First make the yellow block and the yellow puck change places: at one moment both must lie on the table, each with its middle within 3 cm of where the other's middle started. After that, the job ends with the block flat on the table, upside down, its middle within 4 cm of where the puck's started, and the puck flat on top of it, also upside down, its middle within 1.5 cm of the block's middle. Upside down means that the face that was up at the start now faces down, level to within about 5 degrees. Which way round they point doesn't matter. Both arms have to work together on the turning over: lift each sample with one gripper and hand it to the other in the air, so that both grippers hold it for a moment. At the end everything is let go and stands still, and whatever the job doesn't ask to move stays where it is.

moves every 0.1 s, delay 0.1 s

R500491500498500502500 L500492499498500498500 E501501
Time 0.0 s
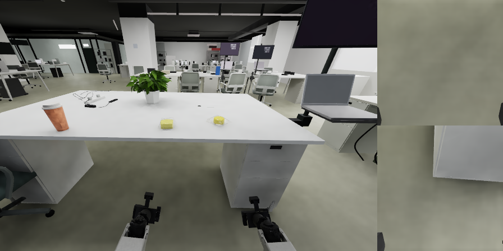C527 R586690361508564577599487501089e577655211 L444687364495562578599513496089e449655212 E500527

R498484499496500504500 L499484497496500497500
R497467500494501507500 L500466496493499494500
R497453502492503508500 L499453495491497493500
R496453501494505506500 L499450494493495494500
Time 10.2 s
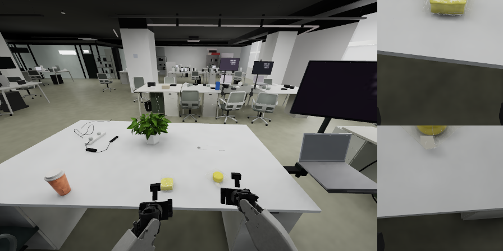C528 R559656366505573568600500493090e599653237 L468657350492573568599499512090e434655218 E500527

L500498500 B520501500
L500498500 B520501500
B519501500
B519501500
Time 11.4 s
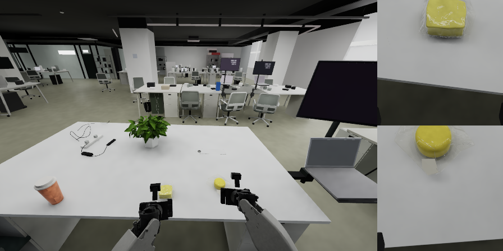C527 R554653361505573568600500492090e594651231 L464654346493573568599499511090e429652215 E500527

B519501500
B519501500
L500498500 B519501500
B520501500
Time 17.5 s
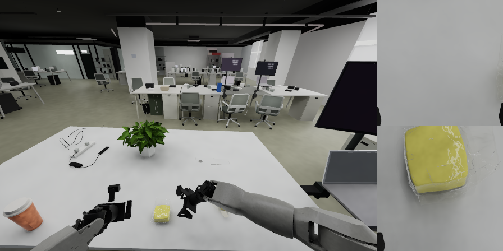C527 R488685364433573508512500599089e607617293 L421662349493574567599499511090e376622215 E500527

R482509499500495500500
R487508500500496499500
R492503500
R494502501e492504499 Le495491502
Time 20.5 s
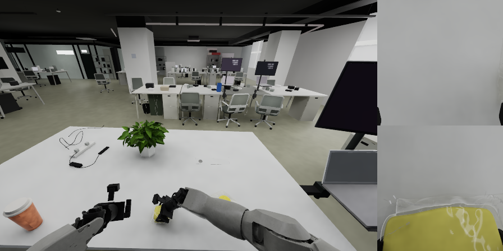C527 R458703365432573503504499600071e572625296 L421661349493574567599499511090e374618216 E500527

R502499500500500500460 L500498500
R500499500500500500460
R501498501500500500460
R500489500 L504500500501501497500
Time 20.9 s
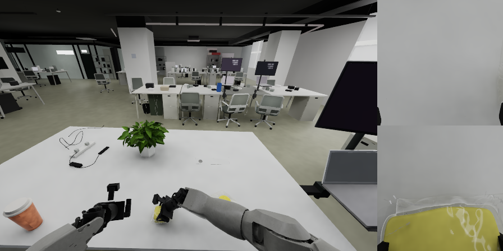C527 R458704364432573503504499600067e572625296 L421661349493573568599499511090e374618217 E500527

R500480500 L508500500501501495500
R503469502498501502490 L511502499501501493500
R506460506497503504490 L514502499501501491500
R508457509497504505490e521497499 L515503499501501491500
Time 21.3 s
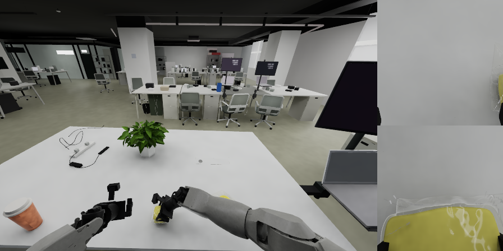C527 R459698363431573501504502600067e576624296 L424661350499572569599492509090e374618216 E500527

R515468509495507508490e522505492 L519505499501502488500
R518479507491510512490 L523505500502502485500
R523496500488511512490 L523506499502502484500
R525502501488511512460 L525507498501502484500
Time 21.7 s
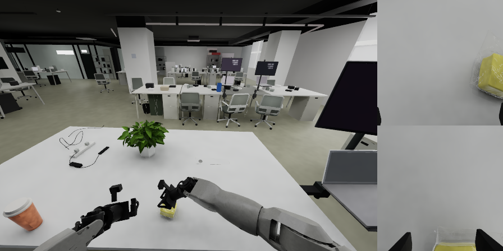C527 R463683368422562504514511598038e584625294 L433662350514569571596474506090e376622214 E500527

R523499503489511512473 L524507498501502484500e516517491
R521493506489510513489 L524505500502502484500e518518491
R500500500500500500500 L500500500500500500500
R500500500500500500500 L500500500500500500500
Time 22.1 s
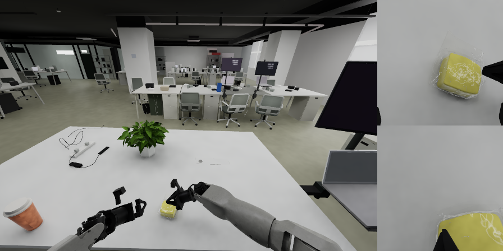C527 R472684368415552506524528593000e590630288 L441664350529563572590456502090e381627211 E500527

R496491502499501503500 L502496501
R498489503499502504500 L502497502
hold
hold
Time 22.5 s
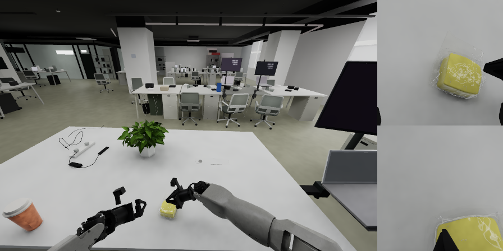C527 R471682369414550507523528593000e590630288 L441663350530562572590456501090e381627211 E500527

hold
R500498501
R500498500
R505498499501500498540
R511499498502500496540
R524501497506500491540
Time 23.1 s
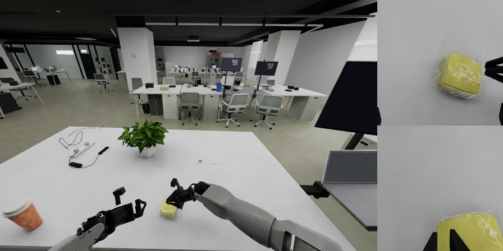C527 R472682369415552507524527593020e592630287 L441664350530563572590456502090e381627211 E500527

R534503496508501487540
R538501495508501486540
R534498498508501488532
R526497499506500491516
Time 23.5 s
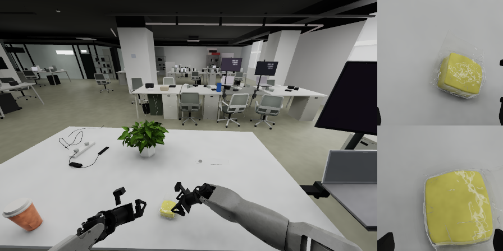C527 R484685366425565514529513595080e601628286 L441664350530563572590456502090e381627211 E500527

R514505500505500492505
R504510501504500493500
R498510500503500494500e493503499 L501498500
R497506500503500496500e493503499
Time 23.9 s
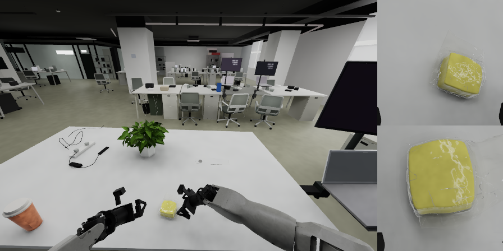C527 R490688366433572519530503595089e606626285 L441664350530563572590456502090e381627211 E500527

R495503501 L500498500
R494503500 L500498500
R494503503 L500498500
R491503501 L500498500
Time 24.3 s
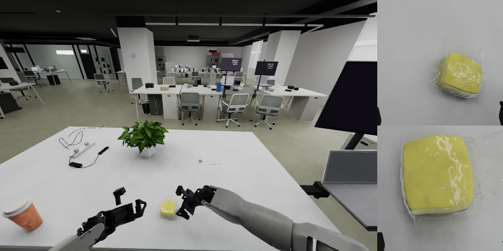C527 R489690367435573521531500595089e604627285 L441664350530563572590456502090e381627211 E500527

R491503500 L500498500
R494501500
R497499500
R498499500
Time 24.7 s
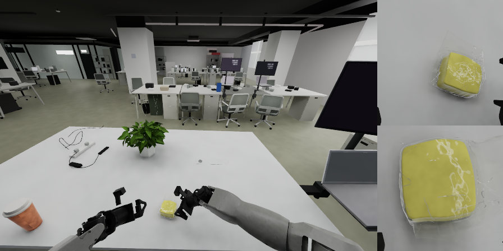C527 R487692368435573521531500595089e601628286 L441664350530563572590456502090e381627211 E500527

R498498500
R498498499
R498498499
R499498500
R499498500
R499498500
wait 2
R500498500
hold
R496502501
R492506502
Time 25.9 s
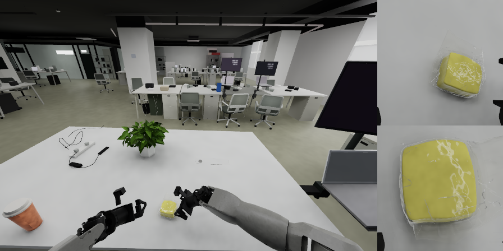C527 R487692368435573521531500595089e601628286 L441664350530563572590456502090e381627211 E500527

R482512503
R475516504500498500500
R471516505
R470512506
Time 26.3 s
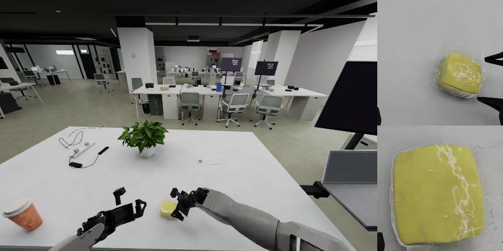C527 R481699369435573520530500595089e593630287 L441664350530563572590456502090e381627211 E500527

R471507508
R472505509
R479504506
R485502504
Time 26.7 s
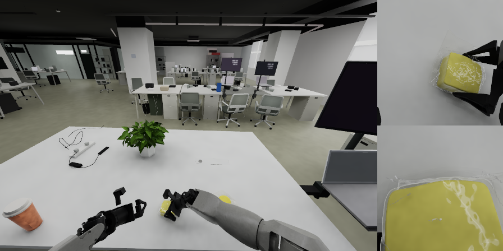C527 R470703372435573520530500596089e581631289 L441664350530563572590456502090e381627211 E500527

R493500502
R500499503
R503498502500500500460
R502498502500500500460
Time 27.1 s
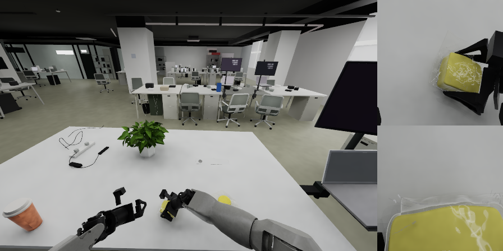C527 R466704372434573520529501596082e577631290 L441664350530563572590456502090e381627211 E500527

R503498502500501500460
R502498502500501500460
R502498501500500500460
R501499500500500500460
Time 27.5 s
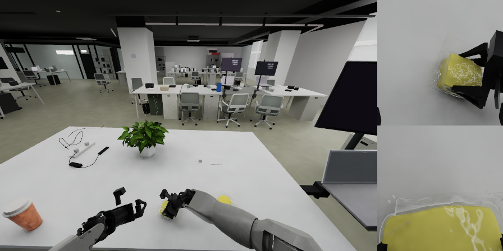C527 R467704372434573520529500596067e577631290 L441664350530563572590456502090e381627211 E500527

R500489500 L502499500500500498500
R500479500 L505499500500500497500
R503468501499501502490 L509500500501501495500
R505460505498503505490 L510501500501501493500
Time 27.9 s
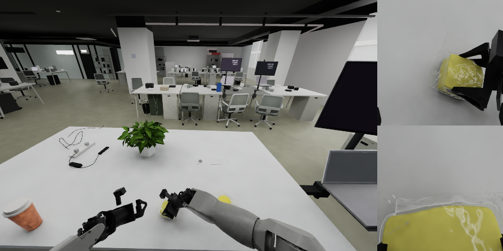C527 R467701371435573519529501596067e580630290 L443664350532562572589454501090e382628211 E500527

R508460506497504505490e516499496 L509502500501501493500
R513471504494506509490e516506489 L514503499501501491500
R516481501492508514490 L519504499501501489500
R520497495490508514490 L522505498501501487500
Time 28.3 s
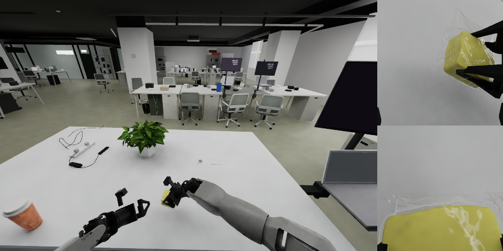C527 R470683376427565521536509593067e586630289 L447664351539556573583444498090e384630210 E500527

R522503496489509514490 L522506498501502486500
R520498498489509515490 L520505499501502486500
R518493501490509515490 L520505500501501487500
R517493501491509515490 L521504500501501487500e520515496
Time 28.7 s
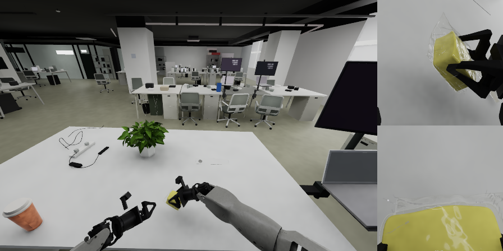C527 R479683375418553522543531585067e592636281 L456666350551546572571430495090e389635209 E500527

R517493501491509515490 L522504500501502487500
R517493500490509515490 L522504500501502487500
R518496498490508515490 L521504499501501487500
R517495499490509515490 L520502500501501487500
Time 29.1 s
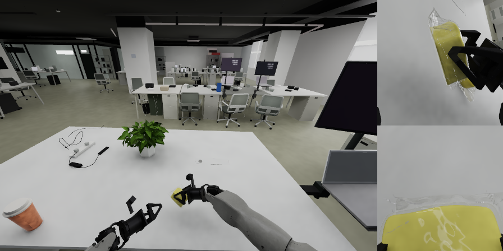C527 R486678378411537528545551574067e594640274 L465668350561535572557418492090e397641208 E500527

R518495500490509515490e499514476 L520502501502501487500
R517494500491509515490 L521503501502502486500
R516495499490509515490 L520503501501502486500
R513495497490508515490 L520503501501501487500
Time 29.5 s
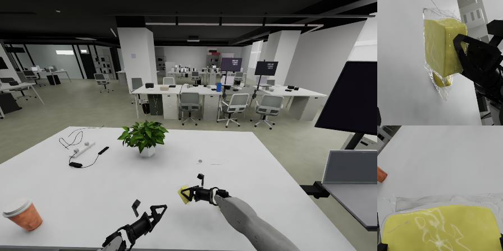C527 R495675380410522537541568560067e595645266 L472669349568521571540409488090e403645208 E500527

R512493498490508516490 L521502501501501487500
R515493500490509516490 L522503501501502487500
R515493501490509515490 L521503501502502487500
R514494499490508515490 L520502501502502487500e525512503
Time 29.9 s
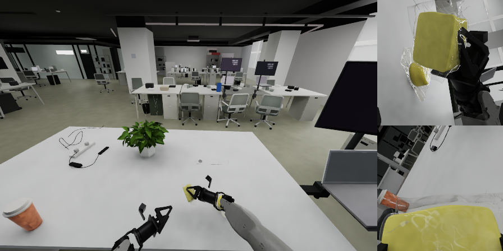C527 R502672381412508546531584545067e594650258 L480671349572507569523404486090e410650208 E500527

R513493499490508515490 L521502501501502487500e527511503
R514493500491509515490 L525502505501501488500
R512493499492508514490e485509480 L525500509501501489500
R506496498494505510490 L519498509501501492500
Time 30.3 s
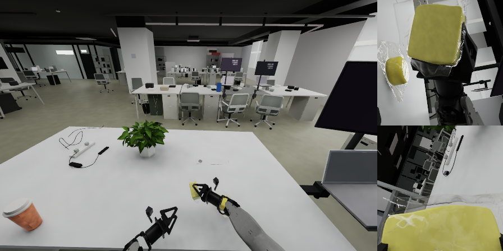C527 R510669383418497557518593531067e591653251 L489673350574493567506402484090e419654210 E500527

R503497498495503508490 L513495510501501496500
R503496499495503507490 L511495510
R505493501496504507490 L508495510
R505494500497503506490 L507495508
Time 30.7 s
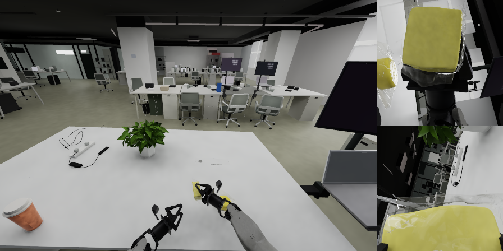C527 R513668383422492562509597523067e588656246 L494672353574488567500402483090e424656214 E500527

R503496499498502505490 L508498505500500499500
R502498499498502504490 L507499504
R502497499498502504490 L506498505
R503495500497502505490 L506497506
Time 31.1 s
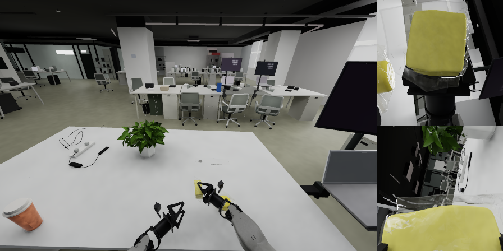C527 R515667383425490565504598520067e586656245 L496672355574488567499402483090e426657217 E500527

R503495500497502504490 L505497506
R501497500499502503490 L504498503
R499497499 L502499501
R498498499
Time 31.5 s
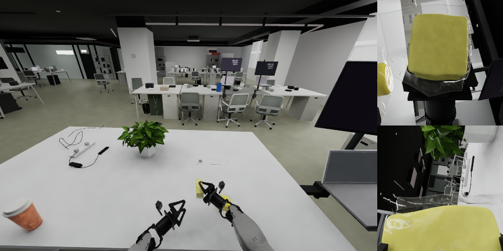C527 R516666383427488567501598518067e585657243 L498671357573488567499402482090e427657218 E500527

hold
L501498500
R500498499 L501498500
R500498500 L501498500
L501498500
R500497500
R500497500
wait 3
L505498504
L511497507
L521495515
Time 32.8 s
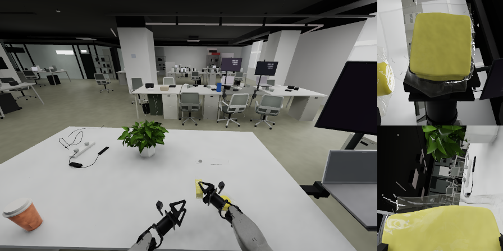C527 R516666383427488567500598518067e585657243 L499671358574488566500402483090e429657219 E500527

L527494520
L520494516
L519492518
L521495522
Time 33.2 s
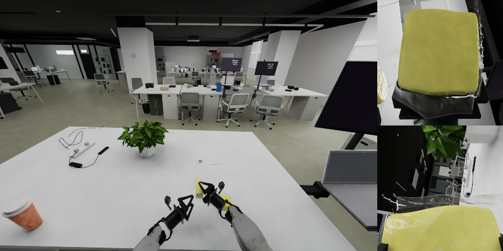C527 R516666383427488567500598518067e585657243 L509670364574487566499402482090e435659226 E500527

L521496526
L521490527
L514490521
L508494516e514498513
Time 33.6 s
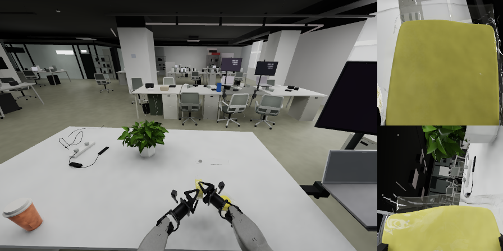C527 R516666383427488567500598518067e585657243 L516668373574488566499402482090e441659234 E500527

L503497507501500499460e509499505
L499501502500500499460
R499498499 L498502500499500500460
L499500500500500500460
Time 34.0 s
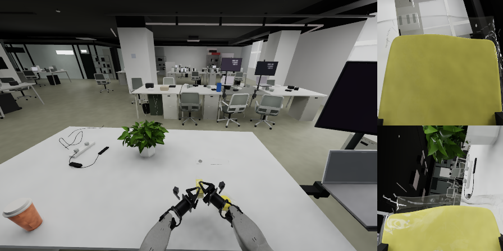C527 R516666384428487568499598518066e585657243 L518667376574486566499402481066e444659237 E500527

L499500500500500500460
L499500500499500500460
hold
hold
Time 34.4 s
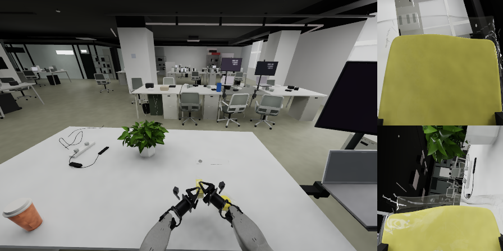C527 R516666384428487568499598518066e585657243 L518668376574486566498402482066e444659237 E500527

R500498500500499500525
R500498500500499500525
R500498500500500500522
L499497500
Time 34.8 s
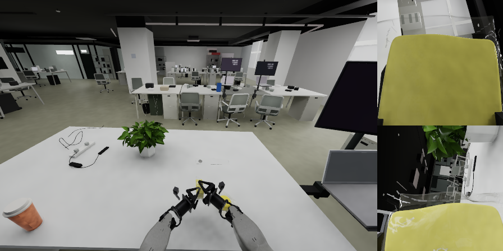C527 R516666383427488567499598517088e585657243 L518668376574488566499402483066e444659237 E500527

L500497500
L500497499
L500498499
R506500495
R512501489
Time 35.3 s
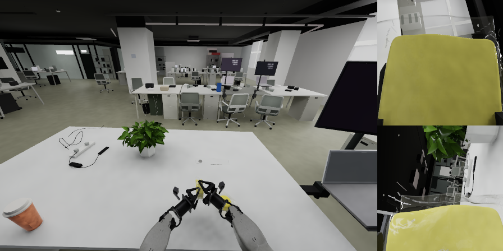C527 R516666383427487567499598518090e585657242 L518668375574488566499402482066e444659237 E500527

R521504480
R529507475
R522506481
R521507482499499495500 L500499501501500503490
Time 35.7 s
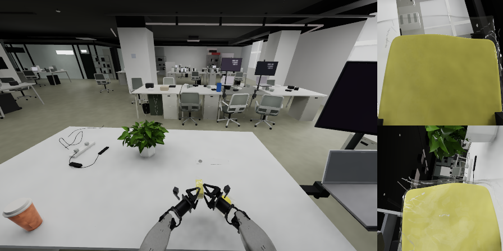C527 R523667376427487568500598518090e591658236 L518668375574487566499402482066e444659237 E500527

R524505480500499491500 L499500500502501505490
R523502483501499492500 L499499500502501505490
R523507490501500488500 L499499501503503510490
R516510493501499483500e518494493 L499499501505505515490
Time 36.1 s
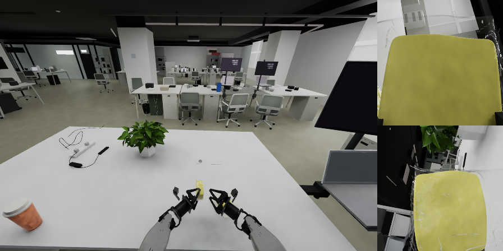C527 R532669370426495567510598519090e599657230 L518670375575491565505402481066e443659237 E500527

R514504494502498481500 L497497502506506518490
R514503495501498481500 L495497502506506518490
R517505495501498481500 L496498502507506518490
R518506496502498481500 L498500501506506518490
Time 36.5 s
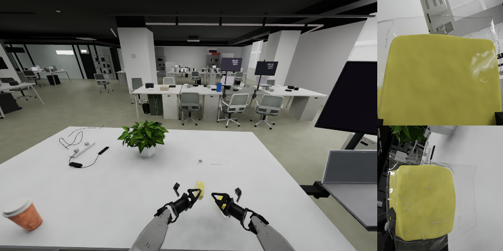C527 R537672368426513566534592520090e607654228 L517671375581505559526408472066e435656242 E500527

R515506495501498481500 L498500501506506518490
R513505494501498481500 L497498501506506518490
R514503495502498481500 L496498502506505518490e487491511
R516504496502498480500 L496498502506505518490e488491511
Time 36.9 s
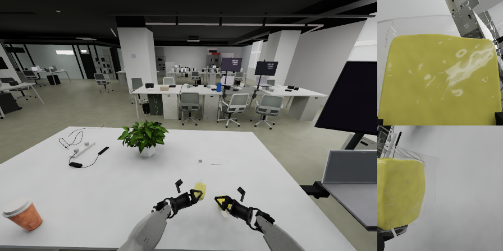C527 R543676366431532565557579522090e615650228 L517674375581522553547420463066e428652246 E500527

R516504497502498481500 L498500500506506518490
R515503496502498481500e512492501 L500499499506507518490
R515504496501498481500e510492501 L496498502506506518490
R514504495501498481500 L495497504506505518490
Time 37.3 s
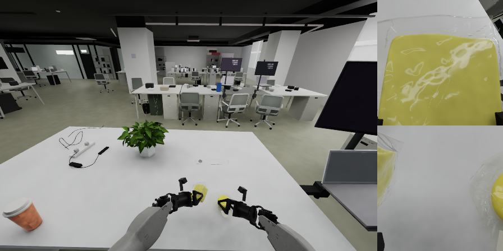C527 R550679364441549564577559525090e622647229 L517676374578539549562437452066e423649251 E500527

R515504495501498481500 L496497503506505518490
R517503497502499481500 L498498501506506518490
R516503498502499481500 L498499501506506518490
R514504496501498481500 L496498503506506518490
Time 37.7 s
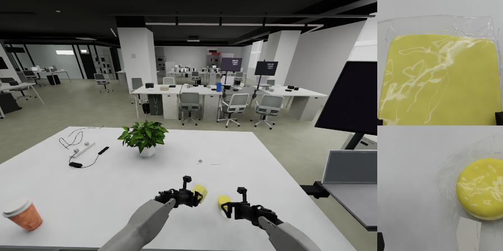C527 R556682363456562564589536527090e626644229 L515677374569554547571459443066e419645257 E500527

R514503496501498481500 L495497503506506518490
R516502498502498481500 L496497503507506518490
R511506505502498485500e510488514 L497497503506505515490
R506510510501499490500e506490517 L498497503504503511490e490484516
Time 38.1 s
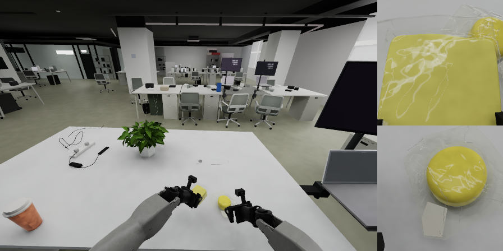C527 R561685361471571564595511530090e629641232 L514679374558567547573482435066e416640262 E500527

R506508514501500493500 L498497502503502509490e490484515
R506504513501500494500 L496495503503502507490
R502501508501500496500 L495493505502501504490
R497502505 L498496502501501503490
